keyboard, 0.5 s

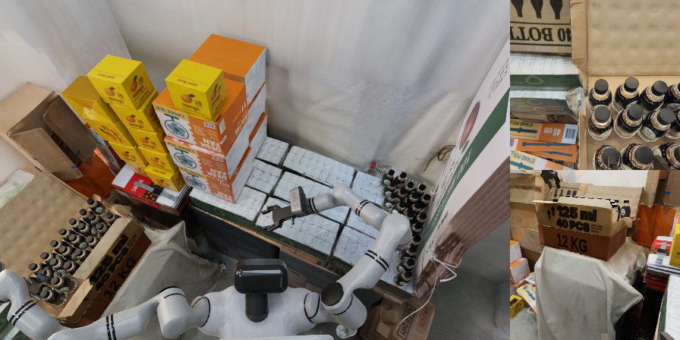R 17 1109 478, -83 56 -2, -3 0 100, 60. L -749 1065 225, -34 91 23, 48 -4 88, 45. Camera 1303, -2 84 54, 100 2 0

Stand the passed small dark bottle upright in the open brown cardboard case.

L> d54 r89 w5
